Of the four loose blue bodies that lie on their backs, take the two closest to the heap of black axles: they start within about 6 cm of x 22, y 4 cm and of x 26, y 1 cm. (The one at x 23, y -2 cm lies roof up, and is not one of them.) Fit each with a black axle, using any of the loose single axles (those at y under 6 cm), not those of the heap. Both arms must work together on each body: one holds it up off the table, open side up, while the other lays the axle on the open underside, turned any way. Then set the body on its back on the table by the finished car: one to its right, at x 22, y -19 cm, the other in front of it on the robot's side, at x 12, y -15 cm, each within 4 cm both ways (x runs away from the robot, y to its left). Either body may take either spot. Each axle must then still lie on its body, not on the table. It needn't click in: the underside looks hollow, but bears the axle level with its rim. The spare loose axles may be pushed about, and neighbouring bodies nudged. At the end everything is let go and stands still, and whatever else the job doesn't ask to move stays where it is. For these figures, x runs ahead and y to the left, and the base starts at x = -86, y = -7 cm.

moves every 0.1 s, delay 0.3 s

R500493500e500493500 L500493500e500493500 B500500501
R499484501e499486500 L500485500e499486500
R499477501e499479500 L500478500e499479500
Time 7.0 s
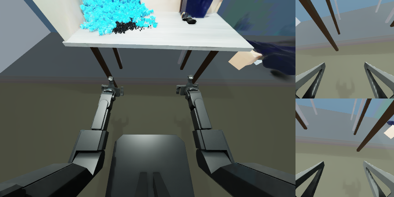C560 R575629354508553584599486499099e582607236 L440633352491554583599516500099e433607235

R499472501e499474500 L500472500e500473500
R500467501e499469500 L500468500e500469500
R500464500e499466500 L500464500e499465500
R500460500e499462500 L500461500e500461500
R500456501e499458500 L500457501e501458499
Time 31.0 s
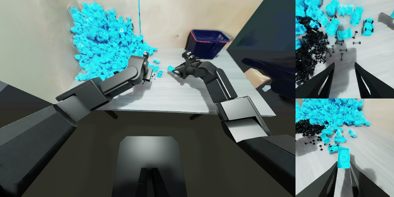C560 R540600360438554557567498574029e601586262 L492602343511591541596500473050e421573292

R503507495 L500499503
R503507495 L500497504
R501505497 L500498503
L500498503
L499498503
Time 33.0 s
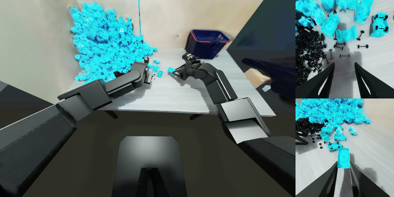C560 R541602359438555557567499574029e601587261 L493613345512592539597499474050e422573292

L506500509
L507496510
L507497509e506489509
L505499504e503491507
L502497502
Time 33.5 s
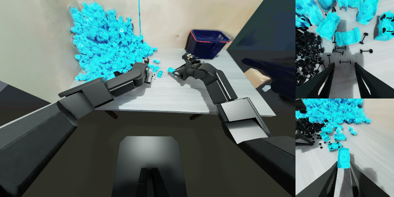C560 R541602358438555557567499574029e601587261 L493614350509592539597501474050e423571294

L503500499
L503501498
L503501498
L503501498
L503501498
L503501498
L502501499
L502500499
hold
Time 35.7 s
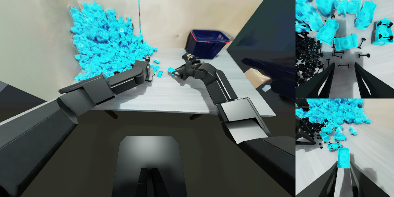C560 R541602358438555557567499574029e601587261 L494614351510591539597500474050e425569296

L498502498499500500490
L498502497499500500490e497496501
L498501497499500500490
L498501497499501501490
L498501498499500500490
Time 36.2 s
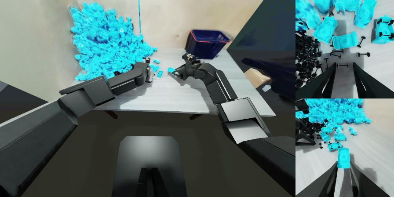C560 R541602358438555557567499574029e601587261 L495615350511591540597500475037e425570296

L497500499499500500490
L497500499499500500490
L497500499499500500490
L497500499499500500495
L496500499499499500495
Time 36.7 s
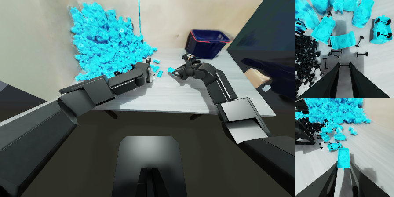C560 R541602358438555557567499574029e601587261 L495615350511591540596500474025e425569296

L497485499499499500495
L497470498499500500505
L503453501503504499500
L505445503505507498500
L516453506508516495500
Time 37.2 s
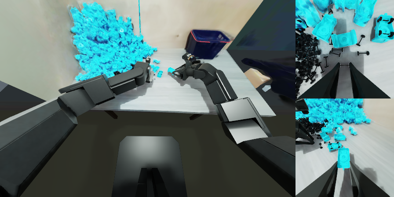C560 R541602358438555557567499574029e601587261 L495611349510592537597500475025e424567297

L527463508510525492500e489479505
L528475508509526491500e489486502
L522476513512526493500
L525482510509525492500
L524483513509523492500
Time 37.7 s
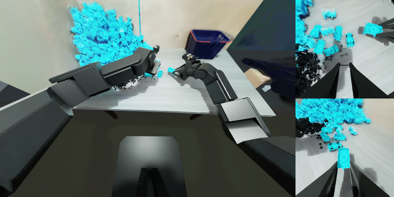C560 R541602358438555557567499574029e601587261 L509592350533584542581497441025e423558301

L525489518507518494500
L526498519505513496500
L524506516502506497500
L515510514500501499500e520504504
L506510510
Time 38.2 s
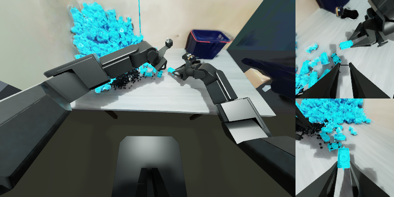C560 R541602358438555557567499574029e601587261 L525587354561572533548500412025e425554304

L503506507
L501501504
L500499502
L500498501
L499498501
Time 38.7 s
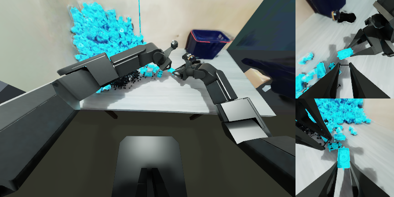C560 R541602358438555557567499574029e601587261 L530592357561572532546501411025e431555306

L499498501
L499498501
L499498501
L499498501
L499498501
L499498501
L499497501
L499498501
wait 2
L508507503
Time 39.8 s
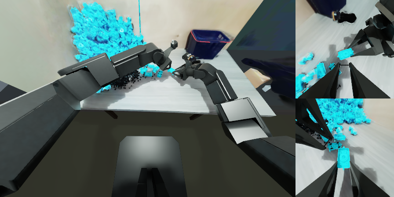C560 R541602358438555557567499574029e601587261 L530591357561572532547500412025e433555306

L517517507
L521521505
L518519504
L509516504
L504513503
L502508500500499502514
L502505497500500502512
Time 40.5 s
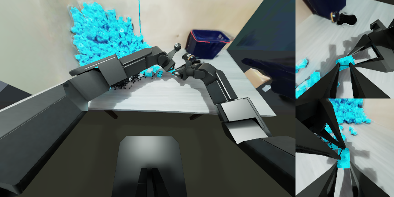C560 R541602358438555557567499574029e601587261 L538597361563571533547500412025e440556307

L503503495500501501507
L503501496
L503502495
L503501496
L491492491
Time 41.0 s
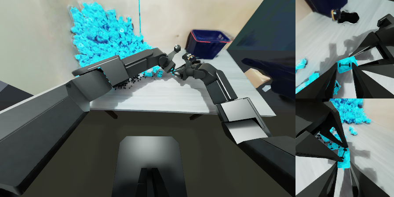C560 R541602358438555557567499574029e601587261 L538599362562571534548500412036e438557306

L479483487
R499504501497500497500 L464479484500500500514
R498510503494500494500 L454481485500496500514
R497511504494500493500 L445484482500493500508e447510477
R495507505495499493500 L441486478500492499500e445512471
R495502505497499495500 L437487478500492499500
R496502506499500497500 L435486480501492500500
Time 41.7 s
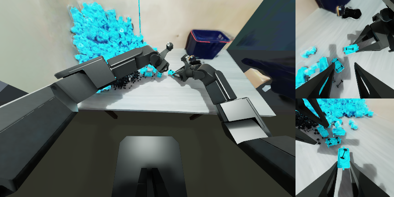C560 R542608357443563552568501573029e601586262 L519593357557574537554500416049e423557301

R496503503 L436484481501491500500
R496504502 L437487478500491500500
R497504501 L443488480500492500500e458497462
R497503501 L449489483500493500500e464496464
R497502501499499498516 L464490487501495500500
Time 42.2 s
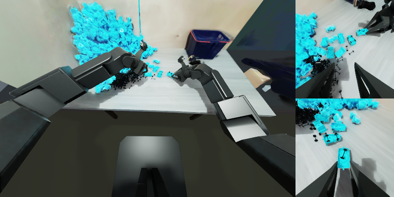C560 R541610358445567551568500573029e600586264 L486590349549574547569500428049e398559286

R497502501499499498516 L472491490500496501500
R497501501500499499511 L484492493
R497498502 L491495494
R497498502 L496497495
R497498502 L498496496
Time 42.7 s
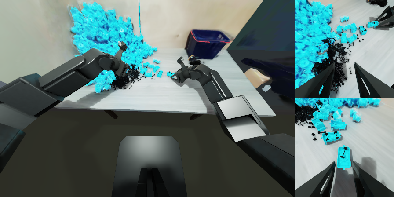C560 R541612358446568549568501574043e600586264 L467587345543575551576501435049e385557274

R507489495501500499511 L499496497
R516481488501500499511 L499496497
R522463484502500500507 L499496497
R527456482 L499496497
R497462486498512498500 L499496497
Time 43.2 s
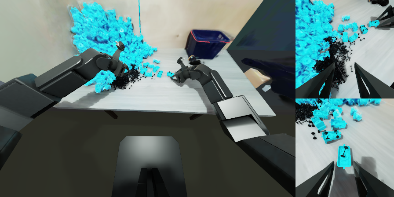C560 R542609356445568549567501574053e600586263 L466587345543575551576500435049e384556273

R470474490493523497500 L499496497
R435483487493522499500 L499497498
R428487490493523499500 L499498499
R434491492492524500500
R440494496491525499500e450492540
